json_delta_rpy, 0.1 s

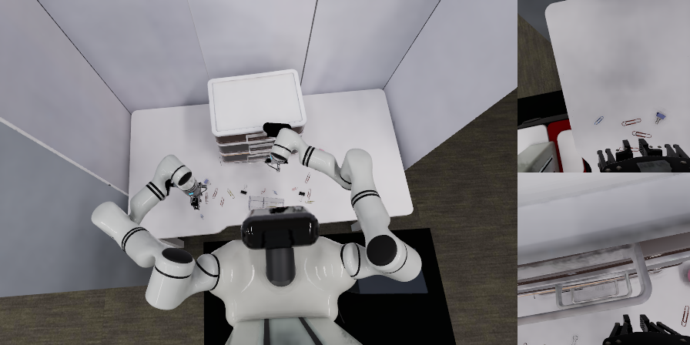R 401 -41 142, 21 1 -98, -10 -99 -3, 19. L 282 263 138, 0 0 -100, 99 -14 0, 19. Camera -20 41 1324, 31 -1 -95, -7 -100 -1

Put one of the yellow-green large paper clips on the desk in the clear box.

{"right": {"position": {"x": -16.1, "y": -16.9, "z": -9.8}, "rotation": {"roll": 1.8, "pitch": 1.7, "yaw": -10.3}, "grip": 0.32}, "left": {"grip": 0.32}}
